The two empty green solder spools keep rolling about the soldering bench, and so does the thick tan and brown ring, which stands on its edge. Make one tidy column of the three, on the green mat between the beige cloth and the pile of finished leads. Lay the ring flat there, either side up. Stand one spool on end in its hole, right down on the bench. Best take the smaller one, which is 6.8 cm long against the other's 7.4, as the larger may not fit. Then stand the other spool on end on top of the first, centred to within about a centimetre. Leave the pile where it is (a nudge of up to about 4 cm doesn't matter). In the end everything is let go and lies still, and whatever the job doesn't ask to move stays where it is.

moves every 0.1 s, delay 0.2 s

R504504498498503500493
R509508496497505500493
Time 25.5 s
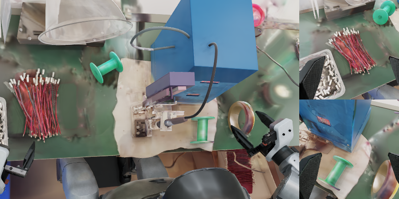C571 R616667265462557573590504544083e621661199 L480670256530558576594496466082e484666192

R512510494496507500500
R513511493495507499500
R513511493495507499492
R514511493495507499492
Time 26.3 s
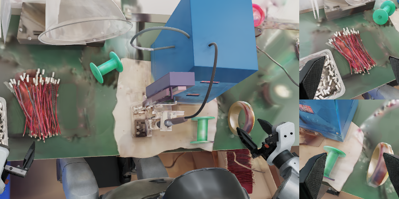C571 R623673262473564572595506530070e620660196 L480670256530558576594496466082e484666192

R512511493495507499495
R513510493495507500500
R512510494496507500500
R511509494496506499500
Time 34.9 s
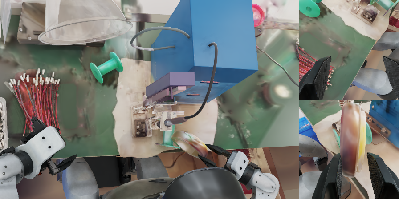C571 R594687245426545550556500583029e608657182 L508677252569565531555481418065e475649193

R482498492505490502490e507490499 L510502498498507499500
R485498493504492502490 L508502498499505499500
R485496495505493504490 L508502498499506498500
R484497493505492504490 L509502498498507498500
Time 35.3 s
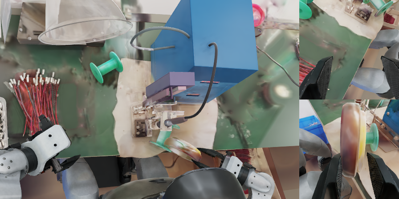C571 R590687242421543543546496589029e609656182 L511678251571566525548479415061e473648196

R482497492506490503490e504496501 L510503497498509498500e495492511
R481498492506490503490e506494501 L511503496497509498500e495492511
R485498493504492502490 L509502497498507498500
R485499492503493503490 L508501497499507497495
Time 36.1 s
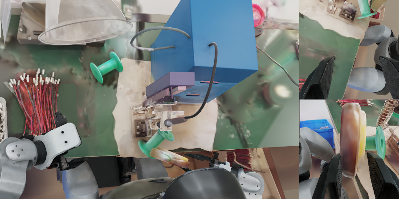C571 R580687238412536531529487595029e611656183 L517680250577564507531474409057e471645202

R481502496509489502490 L508505493497513497500
R480502499511490503490 L508506493496513498500
R486502498507493502490 L505505494497509499500
R487502499508493502490e504506508 L505505494496509499500
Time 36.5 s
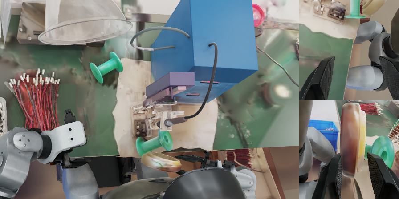C571 R575688237408532522516478596029e612658186 L520681248578562494517470406057e469644208

R486503500510492502490e504508510 L507506493496511498500
R483504502512491502490 L508506493496514498500
R482504503512491503490 L508508490495515498494
R482503504512491503490 L508509489495515498494
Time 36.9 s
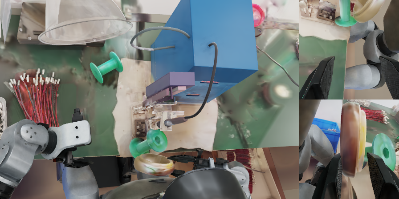C571 R571690236406530515505468595029e612661189 L523682247578560482504467406057e469644213

R483504503512491502490 L508509489495514499500
R484504504512492502490 L507508490495514500500
R485503505512493503490e500511514 L506507491495514500500e505508519
R485502506511494503490e501510514 L506507492496513499500e505506518
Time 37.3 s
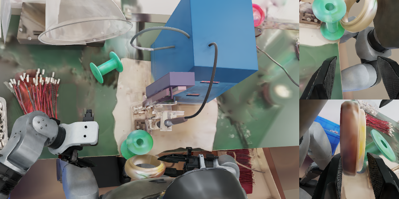C571 R565693236404529506492455589029e611667193 L526684244576556466487463408051e470649219

R488500505508496503490 L504506493496511499500
R488501503507495503490 L505505494497510499495
R488501499507493503490 L505504496498509499495
R488501499507493503490 L505503496499509500500
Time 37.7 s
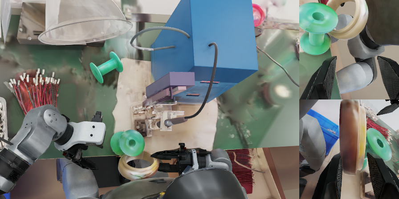C571 R562695238404527503487445582029e611670198 L528686242571553454474458413050e471652225

R489500498507494502490 L504503496499508500500e503498513
R489500499506495502490 L503503497499508500500e503495514
R491499499505495502490 L503502497499507499500
R491499499504495502490 L505501496498506498500
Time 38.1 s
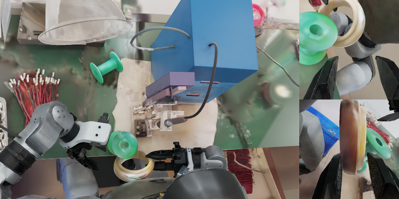C571 R559696238404527498481438577029e609673201 L530688240566552446466457416047e473654228

R492499498504496503490 L505500497499506498500
R492499499504496503490 L504500498499506499500
R492498499504496503490 L503501499500506499500e503495511
R492498499504496502490 L503501500500505499500e502493512
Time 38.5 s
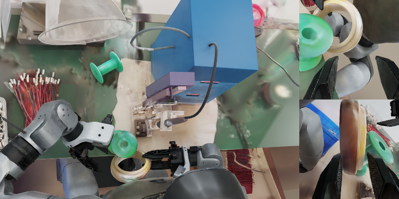C571 R557697238404527495478435572029e608674202 L531689239564549441460455420047e474654231

R492498499504496503490 L503500499500505499500
R492498499504496503490 L504499497498505498500
R493498499503497503490 L504499498499505498500
R493497499503497502490 L503499499500505499500
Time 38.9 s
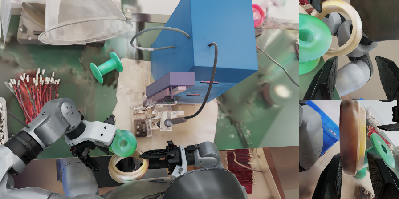C571 R555698238404527493475431569029e607676204 L531690239560549437456454423047e474653234

R493497499503497502490 L503500500501504499500e503494509
R493497499503497503490 L503500500501505499500e503493511
R492497499503497503490 L503500499500505499500
R493498499503496503490 L504499497499505499500
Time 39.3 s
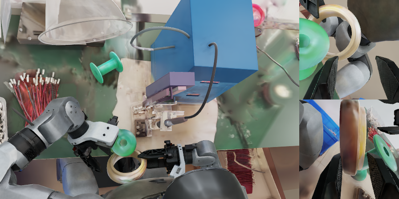C571 R554699238404528491473430566029e606676205 L532690238558548434453454425047e475653236

R492498499504496502490 L504499498499505499500
R494497499503497502490 L503498500500504499500
R495497499501498502490e502500503 L502499501
R496496500 L501499502e501494505
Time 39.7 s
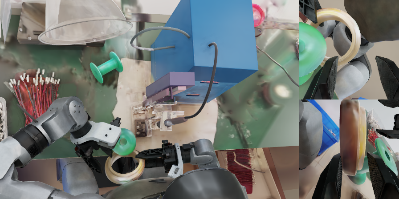C571 R553699238405528489472427562029e606677207 L533690237556546431449453428047e476652238

R496496499500499503490 L501499502e501494505
R496495500500500503490 L501498501
R496495499500500503490 L502497501
R497496499 L502497501
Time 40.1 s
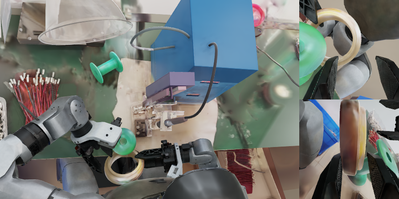C571 R553700238405528488471427562029e606677207 L533691237555546430448453428047e477652239

R498496500 L501498501
R499497500
R499498500
hold
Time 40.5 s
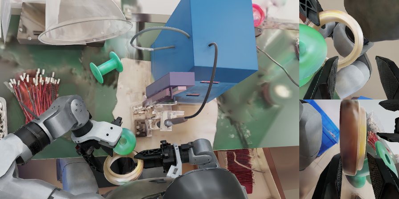C571 R552699238404526488472427562029e606677207 L533690238555546430448454428047e477651239

hold
hold
R498498500497500503490 L501498497499504503500
R496497500495501505490 L502497494499507506500
R495497500493502506490 L501497491498509508500
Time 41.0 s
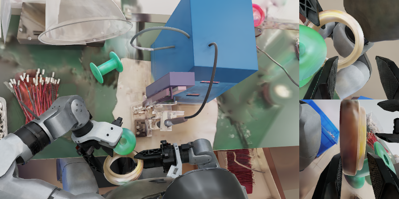C571 R552698238404526488473426562029e606677207 L533690237554547430447454429047e477651240

R496498500493502504490 L500499491498507507500
R497498501494502504490 L499500493498507507495
R497499501494501504490 L499500494499506506495e507491512
R497499500494501504490 L499499494499506506500e507489513
